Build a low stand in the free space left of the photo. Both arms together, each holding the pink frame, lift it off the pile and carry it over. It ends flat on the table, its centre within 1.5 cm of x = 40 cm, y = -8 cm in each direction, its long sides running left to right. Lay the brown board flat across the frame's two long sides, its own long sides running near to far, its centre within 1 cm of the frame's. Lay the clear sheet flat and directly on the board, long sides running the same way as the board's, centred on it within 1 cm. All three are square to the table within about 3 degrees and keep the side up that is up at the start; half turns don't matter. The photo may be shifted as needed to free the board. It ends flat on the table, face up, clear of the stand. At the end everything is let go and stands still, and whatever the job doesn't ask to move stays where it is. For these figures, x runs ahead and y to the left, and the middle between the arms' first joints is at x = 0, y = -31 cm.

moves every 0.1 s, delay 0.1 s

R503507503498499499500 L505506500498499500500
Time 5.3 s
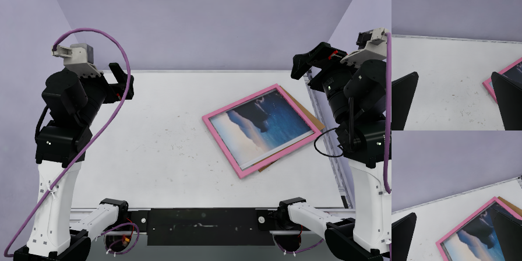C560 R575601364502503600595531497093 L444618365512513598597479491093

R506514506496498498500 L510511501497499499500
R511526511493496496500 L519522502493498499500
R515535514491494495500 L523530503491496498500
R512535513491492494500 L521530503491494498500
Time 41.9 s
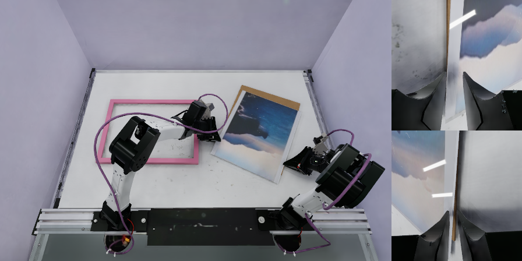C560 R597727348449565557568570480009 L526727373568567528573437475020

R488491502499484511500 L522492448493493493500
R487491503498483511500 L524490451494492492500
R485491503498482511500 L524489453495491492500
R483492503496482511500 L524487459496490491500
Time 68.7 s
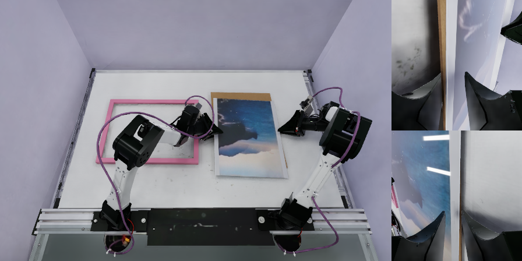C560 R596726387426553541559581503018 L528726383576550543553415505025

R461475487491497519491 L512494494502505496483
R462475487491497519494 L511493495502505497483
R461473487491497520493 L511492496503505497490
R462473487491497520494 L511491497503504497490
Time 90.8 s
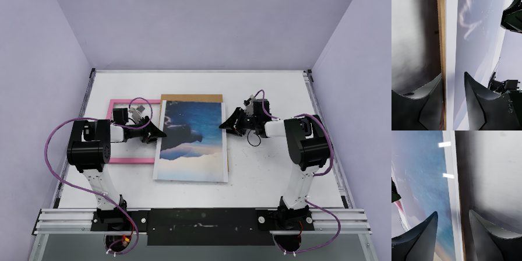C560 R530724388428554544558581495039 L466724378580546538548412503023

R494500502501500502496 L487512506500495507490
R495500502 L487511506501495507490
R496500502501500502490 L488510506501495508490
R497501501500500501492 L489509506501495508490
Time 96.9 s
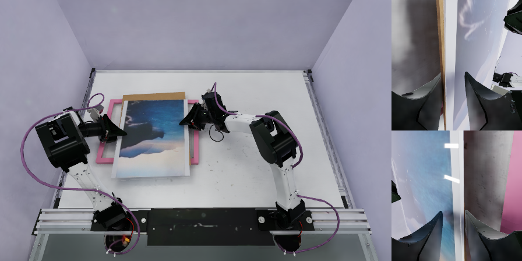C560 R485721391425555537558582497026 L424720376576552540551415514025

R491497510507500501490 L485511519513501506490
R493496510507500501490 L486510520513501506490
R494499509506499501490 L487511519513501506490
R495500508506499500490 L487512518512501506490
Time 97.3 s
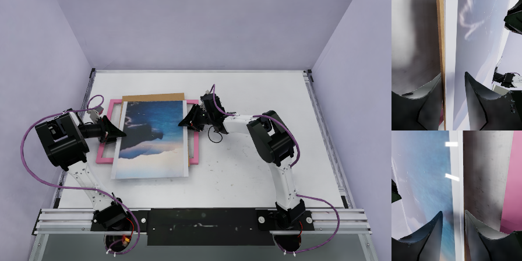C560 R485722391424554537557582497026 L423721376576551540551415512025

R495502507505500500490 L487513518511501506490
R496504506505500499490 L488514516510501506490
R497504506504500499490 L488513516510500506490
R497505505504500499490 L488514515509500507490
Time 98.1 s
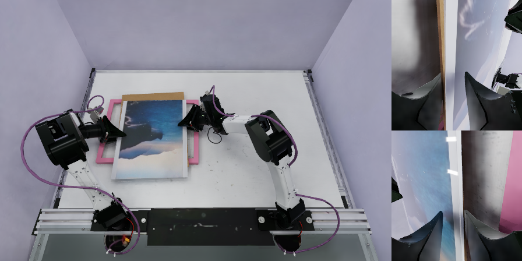C560 R484723392424552538556583499026 L422723377576550542552415509025

R499505503502500498490 L490513512507500506490
R499505503502500498490 L490512512507500506490
R499505502502500498490 L490512512507500506490
R499505502502500498490 L490512512507500506490
R499505503502500498490 L490512512507500506490
R499505502502500497490 L490512512507500506490
R499505502502500497490 L490511512507500506490
R500504502502500498490 L490509511506500506490
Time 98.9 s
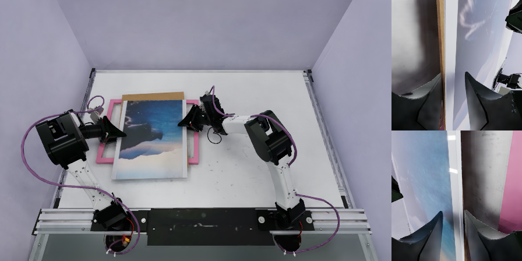C560 R484724392424552539557582500026 L422725378576550542552415508026

R500503502 L491506510506500505490
R500503502 L491506510506500505490
R500503502 L491506510506500505490
R500503502 L491506510505499505490
R500503502 L491505510505499505490
R500503502 L491505510505499505490
R500503502 L491505510505499505490
R500503502 L491505510505499505490
R500503502 L491505510505499505490
R500503502 L492505510505500505490
R500502502 L492505509505500505490
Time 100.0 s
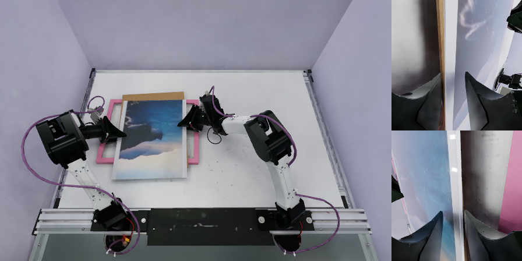C560 R484724392424552539557582500026 L422725378575550542553415507026

R500502501 L492504508505499505490
R501502501 L493503508504499504490
R501503501 L493504508504500504490
R500499501 L493501508504499504490
R499495501 L493498508504499504490
R498486502502499500490 L494491508505499503490
R497478503503499501490 L495484509505499502490
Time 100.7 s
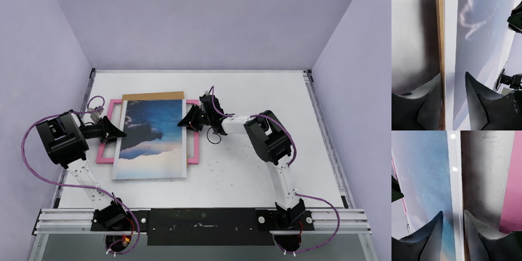C560 R484724392424552539557582500026 L422725378575550543553415506026

R496473502503500502490 L494480510505500502490
R495468501504501502490 L494476510505501502490
R494468498504503503490 L492476512505503502490
R494468496503505503490 L492477513506504501490
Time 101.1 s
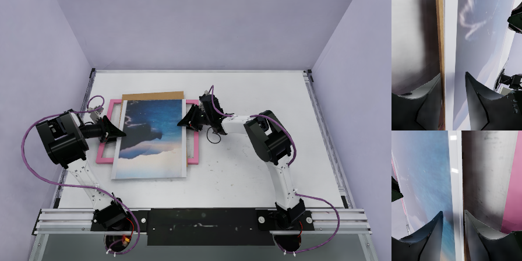C560 R483724392424552540557582501026 L421725379575551542553416507026

R495471496503505503490 L493481513507505501490
R497475494503505502490 L495486511507505500490
R500483494502504501490 L496492508507504500490
R501487495502503501490 L497495508507503501490
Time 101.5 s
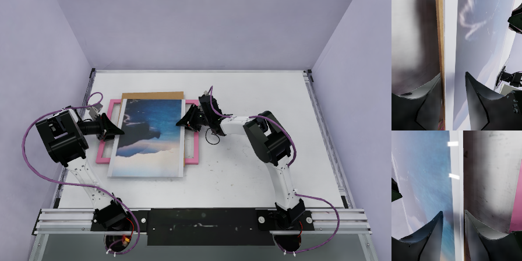C560 R482723392426552542557582499026 L420724380576552539554416507026

R501487496 L498494507507502501490
R502490495 L498496506506502501490
R503493495500502500490 L498498506506502501490
R503496495 L498500506506502501490
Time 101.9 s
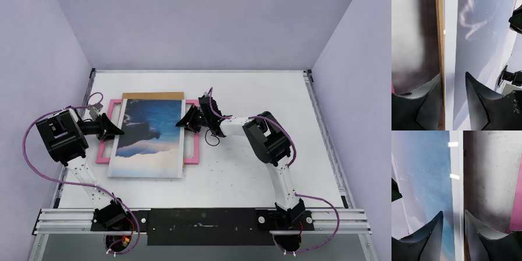C560 R482724392426552543557582499026 L419724380576552539555417505026

R504498495 L498501506506501501490
R504498495 L498501506505501501490
R504501494499501499490 L498503505505501501490
R505503494 L498504505505501501490
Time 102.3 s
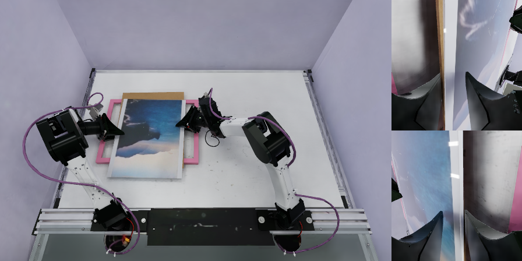C560 R482724392427552544557582499026 L419725381576552539555417504027

R505503494 L498504505504501501490
R505503494 L498503505504501501490
R505502494 L498503505504501501490
R505503494 L498503505504501501490
R505502494 L498503505504501501490
R505502494 L498503505504501501490
R505502494 L498503505504501501490
R505503494 L498503505504501501490
R505503494 L498503505504501501490
R505503494 L498503505504501501490
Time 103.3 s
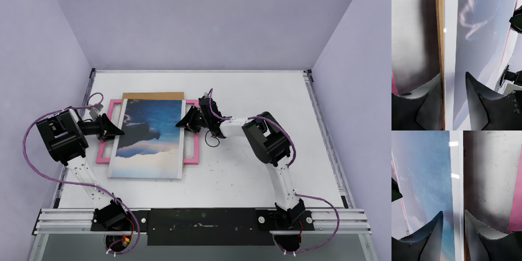C560 R482724392426551544557582500025 L419725381576552539555417504027

R505503494497501499490 L498503505504501501490
R505503494497501499490 L498503505504501501490
R505503494497501498490 L498503505504501501490
R505503494497501498490 L498503505504501501490
R505503494497501498490 L498503505504501501490
R505502494497501499490 L498503505504501501490
R505503494497501499490 L498503505504501502490
R504503494497501499490 L498503505504501501490
R505503494497501498490 L498504505504501501490
R505503494497501498490 L498503505504501501490
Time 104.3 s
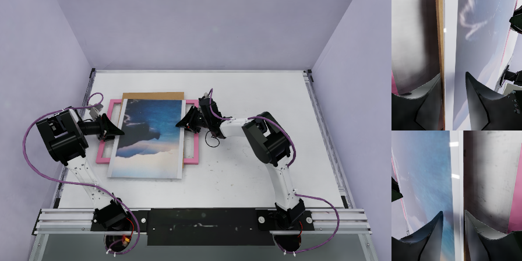C560 R482724391426551545557582500025 L419725381576552539555417504027

R505503494497501498490 L498503505504501501490
R504503494497501498490 L498503505504501501490
R505503494497501498490 L498503505504501501490
R505503494497501498490 L498504505504501501490
R505503494497501498490 L498503505504501501490
R504499495 L498501505504501501490
R503495495498501499490 L498498505504501501490
R502486496499501500490 L499491505505501500490
R501477497500500501490 L500484506505501499490
R501472497500500502490 L501480505505501499490
R501468498501500503490 L501476505505500499490
R501468497501500503490 L502476505505501499490
R502470496502501503490 L503477505505501499490
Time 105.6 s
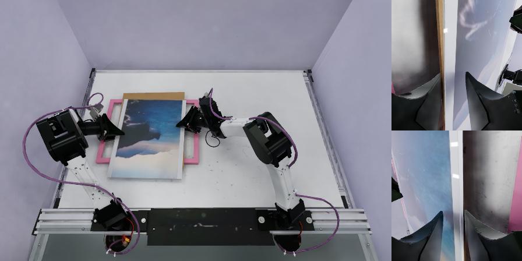C560 R482723391427552544558582499025 L420725380577552538554416504027

R501473496502501504490 L502479505506501500490
R501477497502500504490 L502481506506501500490
R501484499502500503490 L500486506506500501490
R500489499 L499491506506500501490
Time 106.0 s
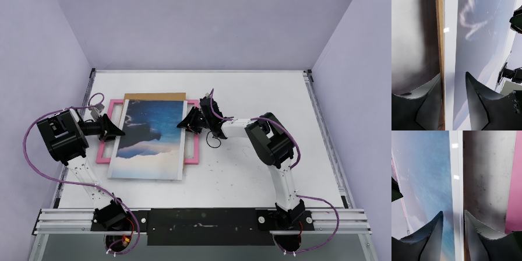C560 R483723389428553545558581498025 L421725380577551537554416504027

R500490499501500503490 L499491506506500501490
R500493498500499502490 L498494506506500502490
R500495499 L498496506505500502490
R500498498500499501490 L498498506505500502490
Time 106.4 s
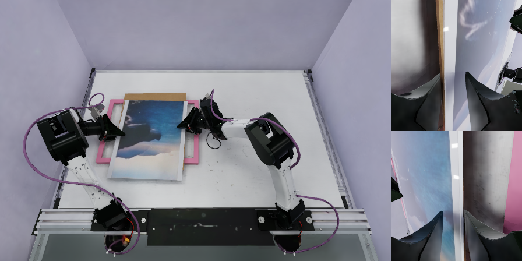C560 R483723389428553545558581498025 L421725379577551537554416503027

R500501497 L498500506505500502490
R500502497499499501490 L498501506505500502490
R501504497 L497502506505500502490
R501506497498499500490 L497504506504500503490
R501506497 L497504506504500503490
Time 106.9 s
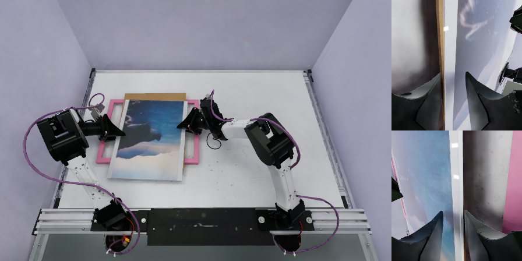C560 R483723389428552546558582498025 L421725379577551537554416503027

R501506497 L497504506504500503490
R501506497 L497504506504500503490
R500506496 L497504506504500503490
R500506496 L497504506504500503490
R501506497 L497504506504500503490
R501506497 L497504506504500503490
R501506497 L497504506504500503490
R500505498498498499490 L498503505504498502490
R499504499498497499490 L500502503504497502490
R498503500497495499514 L502501502503496502514
R496501501497493499506 L503500501502495501506
R496501501497493499507 L503500501502497501500
